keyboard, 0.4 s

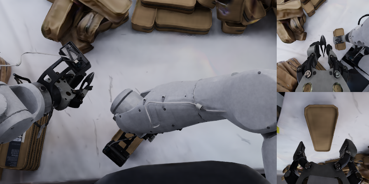R -8 987 147, -1 100 0, -78 -1 63, 120. L -138 790 223, 49 76 43, 67 0 -75, 19. Camera 1051, 0 97 25, 100 0 0

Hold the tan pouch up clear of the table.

R> a2 f16 s1 L> x2
